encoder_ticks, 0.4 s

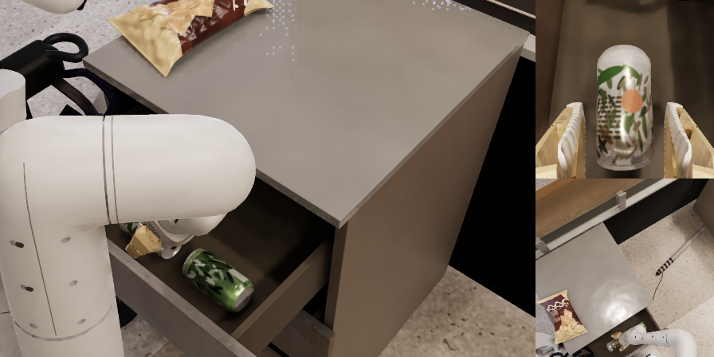R joints -14 6 61 139 43 14 -80, 279 39 -211, 10 57 -82, 99 -5 9, 93. Camera -196 -593 758, 54 41 -74, 61 -79 0
1892,2113,2737,3631,2535,2209,1136,93

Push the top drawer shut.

1888,2044,2703,3602,2513,2315,1166,94
